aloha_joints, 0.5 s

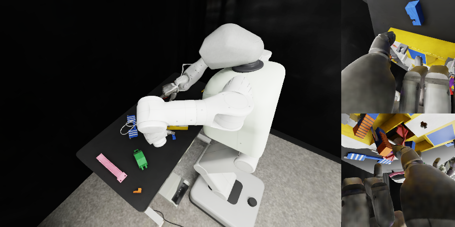R joints 96 -31 -42 78 -94 -35 2, 481 -43 112, 16 40 -90, -79 -49 -36, 34, tips -48 -74 198, -45 -118 199, -24 -79 96, -4 -83 91, 16 -88 80. L joints 107 -38 -70 96 -66 -36 21, 313 130 79, -29 -44 -85, 88 -47 -6, 56, tips -50 62 200, -49 129 200, -25 76 100, -5 79 94, 14 83 85. Camera -22 656 935, 36 -57 -74, -84 -54 0
[1.860, -0.660, -1.225, 1.669, -1.156, -0.633, 0.362, 0.59, -0.050, 0.062, 0.200, -0.049, 0.129, 0.200, -0.025, 0.076, 0.100, -0.005, 0.079, 0.094, 0.014, 0.083, 0.085, 1.668, -0.543, -0.739, 1.356, -1.633, -0.614, 0.033, 0.36, -0.048, -0.074, 0.198, -0.045, -0.118, 0.199, -0.024, -0.079, 0.096, -0.004, -0.083, 0.091, 0.016, -0.088, 0.080]

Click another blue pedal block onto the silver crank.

[1.803, -0.649, -1.186, 1.571, -1.255, -0.608, 0.464, 0.62, -0.050, 0.063, 0.200, -0.049, 0.128, 0.200, -0.025, 0.076, 0.100, -0.005, 0.079, 0.094, 0.014, 0.083, 0.085, 1.668, -0.543, -0.739, 1.356, -1.633, -0.614, 0.033, 0.39, -0.048, -0.074, 0.198, -0.045, -0.117, 0.199, -0.024, -0.079, 0.096, -0.004, -0.083, 0.091, 0.016, -0.088, 0.080]
